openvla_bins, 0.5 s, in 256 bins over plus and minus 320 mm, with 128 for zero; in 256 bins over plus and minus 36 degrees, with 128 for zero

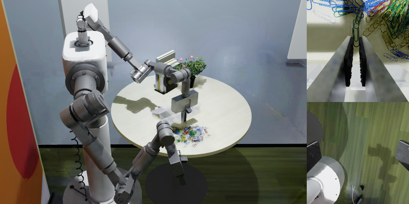R 128 346 1642, 28 77 58, 15 56 -81, 94. L 181 105 2068, 0 83 56, -81 33 -49, 6. Camera 1297, 0 -83 -56

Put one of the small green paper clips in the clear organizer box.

128 128 128 128 128 128 255 106 104 122 153 118 143 5
